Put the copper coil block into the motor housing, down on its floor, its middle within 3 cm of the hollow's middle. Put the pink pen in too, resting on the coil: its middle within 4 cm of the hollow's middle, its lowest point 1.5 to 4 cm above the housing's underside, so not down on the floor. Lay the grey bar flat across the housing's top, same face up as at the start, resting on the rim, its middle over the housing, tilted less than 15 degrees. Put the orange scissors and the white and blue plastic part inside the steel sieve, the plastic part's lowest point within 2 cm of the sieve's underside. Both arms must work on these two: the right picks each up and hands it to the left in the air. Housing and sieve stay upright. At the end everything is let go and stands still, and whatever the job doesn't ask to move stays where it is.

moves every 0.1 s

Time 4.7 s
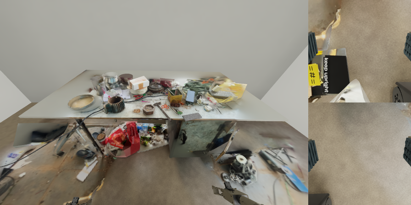C538 R608707294502590543600499496076e613629196 L392724280501590544600499501076e386627186 E500541

E500618
E500618
E500575
E500521
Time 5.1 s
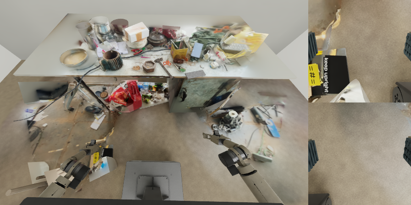C562 R608703290502590543600499496076e613625192 L392720277501590544600499501076e386623183 E500562

hold
hold
R504499501e502500500
R514497504502502499500e507499499
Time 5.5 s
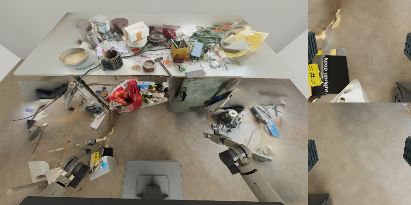C562 R610703291503590543600499495076e615625192 L392720277501590544600499501076e386623183 E500562

R527494508505504497500e515497496
R540489511507505495500e522495495
R551483514509506494500e529492495
R559476517511506494500e535489494
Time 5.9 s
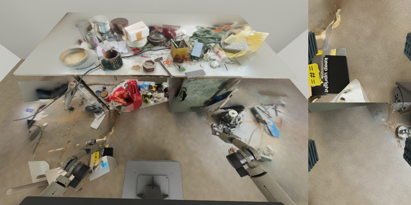C562 R629696297513583554599493487076e625622190 L392720277501590544600499501076e386623183 E500562

R564469519512505494500e540485493
R565461521514504494500e544480493
R563452522515502494500e546474492
R557446521515500495500e548469493
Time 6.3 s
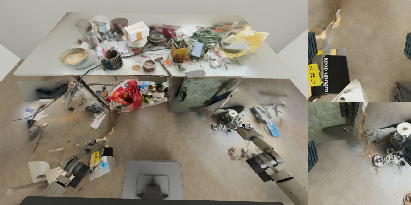C562 R656677306523568570597489480076e644612187 L392720277501590544600499501076e386623183 E500562

R549440521515497496500e548462494
R538437520513493496500e547456496
R525436518511490497500e545450498
R512439514508488499500e541445500
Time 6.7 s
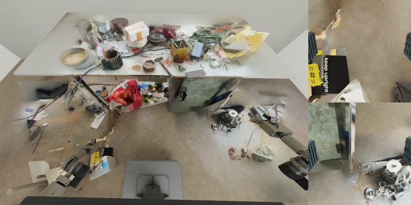C562 R669650314515552584599489489076e663592185 L392720277501590544600499501076e386623183 E500562

R501445509504486500500e537440503
R491452504500484501500e532436506
R483461497496484501500e525434509
R478470489492484501500e519433511
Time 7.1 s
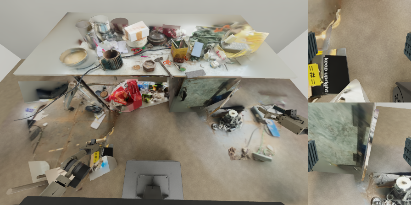C562 R663630315494554584599492513076e676565188 L392720277501590544600499501076e386623183 E500562

R477480482487485500500e512433514
R479487476484487499500e506433518
R481493469481489499500e500437518
R486497464479492497500e494441519
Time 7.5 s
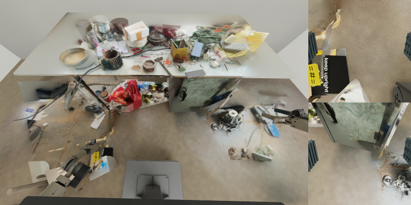C562 R653626303479574564595499532076e678536195 L392720277501590544600499501076e386623183 E500562

R491500461479494496500e490450518
R499499462480496494500e487452519
R502500461480498493500e484456520
R506498463481499493500e483462519
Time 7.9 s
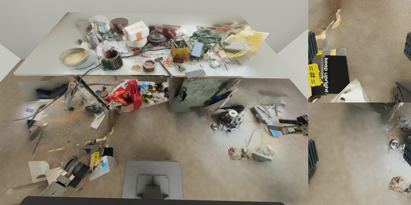C562 R652626286483591537593503536076e673517203 L392720277501590544600499501076e386623183 E500562

R508497467483501493500e483468517
R509496472487501492500e484474514
R508496478490501493500e487480511
R506496484492501495500e490487508
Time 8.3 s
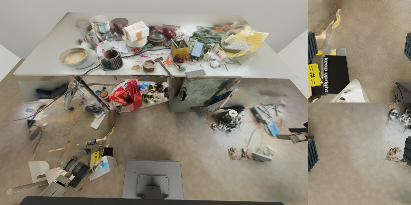C562 R655624274493598519594500534076e667506209 L392720277501590544600499501076e386623183 E500562

R503498491495501498500e495493505
R502499498e498497502
hold
hold
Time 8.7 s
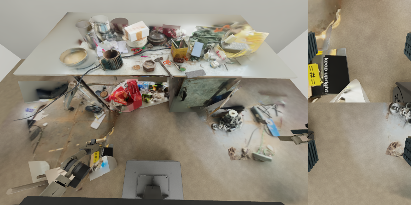C562 R656624273494598516594500534076e666505210 L392720277501590544600499501076e385623184 E500562

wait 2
L493497504501502502500e497500500
L475488516506507508500e488499501
L453474533511513515500e476497502
L437458547515520523500e466494504
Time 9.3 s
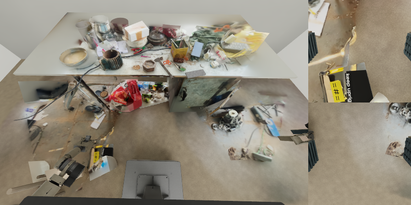C562 R656624273494598516594500534076e666505210 L378711289494583555598516486076e378621184 E500562

L429438560519527531500e457490506
L432418568521533537500e450486509
L445399572522537542500e446480513
L466386570522541548500e444475517
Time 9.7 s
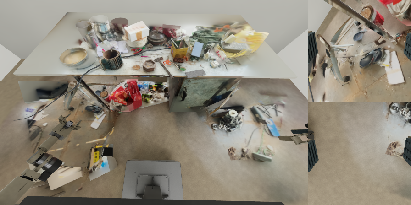C562 R656624273494598516594500534076e666505210 L353672319491553584554574459076e357614189 E500562

L491381562521544553500e444469520
L515385549520545555500e447463523
L535397534518545557500e451459526
L548416519517543557500e457456528
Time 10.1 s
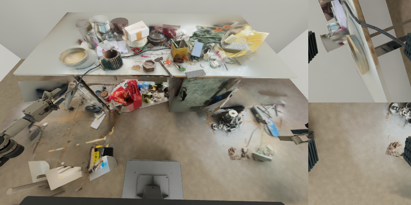C562 R656624273494598516594500534076e666505210 L362625338522528593455588484076e335598200 E500562

L554435506516542556500e463455528
L555453495514541554500e469454528
L543471489512535549500e476457526
L533484487510529542500e483462522
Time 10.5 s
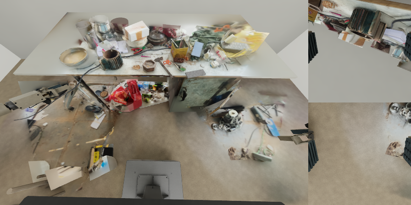C562 R656623273494598516594500534076e666505210 L383608335549538579413529540076e323580211 E500562

L523492488508524534500e488469518
L514497490506517524500e493477513
L506499494503509514500e496487507
L502501498501504505500e499495503
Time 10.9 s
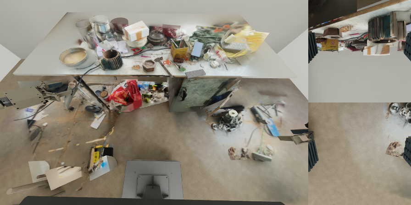C562 R656623273494598516594500534076e666505210 L389606331552548571419499559076e321571216 E500562

hold
hold
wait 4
B505499498
B510498496
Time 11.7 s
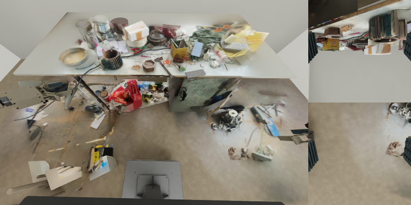C562 R656623273494598516594500534076e666505210 L389606332552548571420499560076e321571217 E500562

B515497495
B518496495
B520495494
B520495494
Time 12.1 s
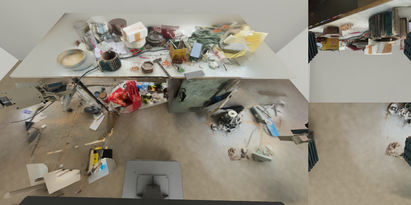C561 R656624275494598516594500534076e666505212 L389606332552548571420498559076e321571217 E500562

B520495494
B520495494
B519495494
B519495495
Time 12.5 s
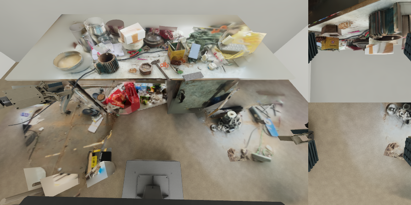C562 R658623274494598516594500535076e668504211 L390605330551548571419498559076e323570215 E500562

B519495495
B519495494
B520495494
B520494494
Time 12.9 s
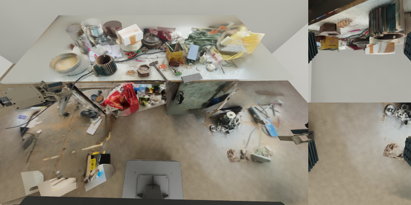C562 R658625271494598516594500534076e668506208 L390607328552548571420498559076e322572213 E500562

B520494494
B520494494
B520495494
B520495494
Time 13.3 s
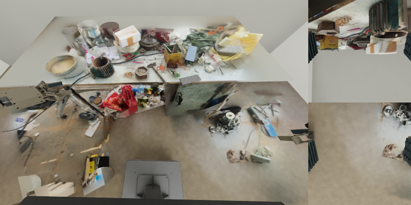C562 R657629274494598516594500534076e668510211 L390611331551548571419498559076e322577215 E500562

B519495495
B519495495
B519495494
B520495494
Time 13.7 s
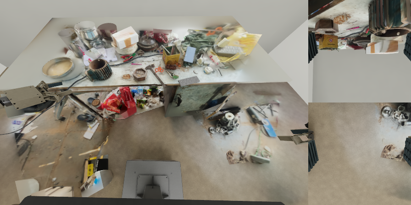C562 R656622269494598516595500532076e665503206 L390605331553548570421498561076e320570216 E500562

B520495494
B520495494
B520494494
B519494495
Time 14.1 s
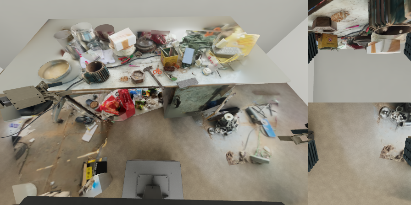C562 R657622273494598516594500534076e667503210 L390605330552548571420498559076e322570215 E500562

B519494495
B520495494
B520495494
B520495494
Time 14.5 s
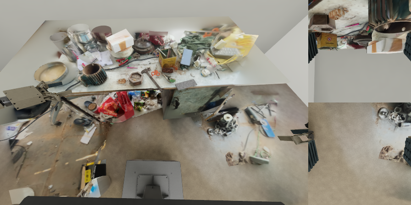C561 R661619273494598516594500533076e671500210 L394601332552548571420498560076e326566217 E500562

B520495494
B520495495
B520495495
B520495494
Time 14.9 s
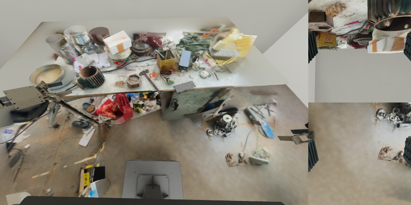C561 R657620273494598516594500533076e666501210 L390603333552548571420498560076e321568218 E500562

B519495494
B519495494
B519495494
B519495494
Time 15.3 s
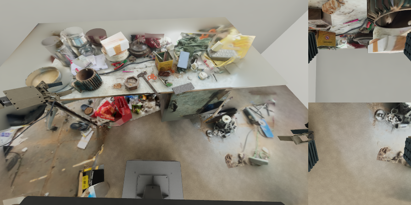C563 R657623270494598516594500534076e667504207 L390606328552548571420498560076e321571213 E500562

B520494494
B520494494
B520494494
B520495495
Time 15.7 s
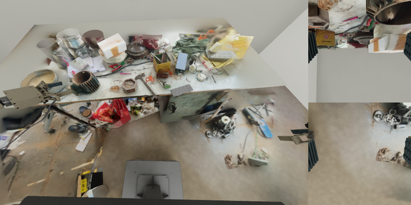C562 R656624272494598516594500534076e665505209 L388606330552548571420498560076e320572215 E500562

B520495495
B520495494
B520495494
B520495494
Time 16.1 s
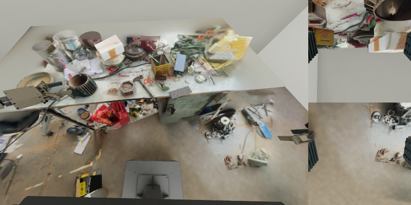C562 R661622270494598516594500533076e670503206 L394604330553548571420498560076e325569216 E500562

B519495494
B519495494
B519495494
B520495495
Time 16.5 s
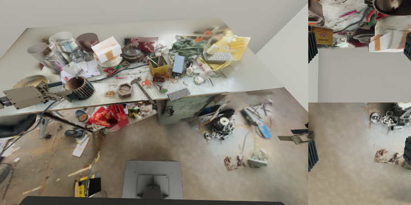C561 R658624274494598516594500534076e668505211 L391607332552548571420498560076e323572216 E500562

B520495495
B520495494
B520495494
B520495494
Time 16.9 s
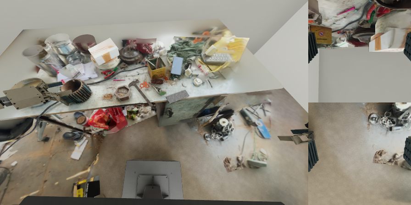C561 R660622275494598516594500533076e669504212 L393605334552548571420498560076e324570220 E500562

B520495494
B520495494
B520494494
B519494495
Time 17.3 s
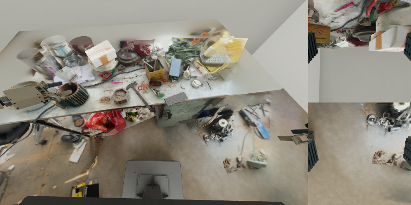C562 R656623273494598516594500534076e666504210 L389605331552548571420498560076e321570216 E500562

B519494495
B519495494
B520495494
B520495494
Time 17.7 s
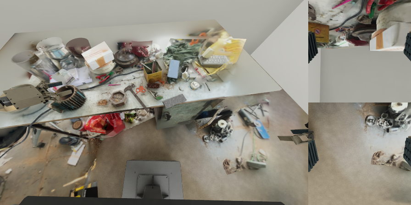C562 R657627269494598516594500534076e667508206 L389609327552548571420498560076e321574212 E500562

B520495494
B520495495
B520495494
B520495494
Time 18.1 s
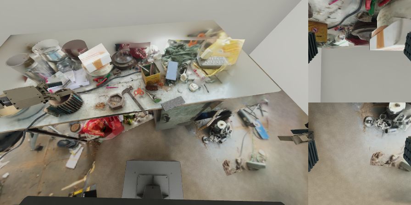C561 R658621279494598516594500534076e668502216 L390604335551548571419498559076e323569219 E500562

B520495494
B520495494
B520495495
B520495495
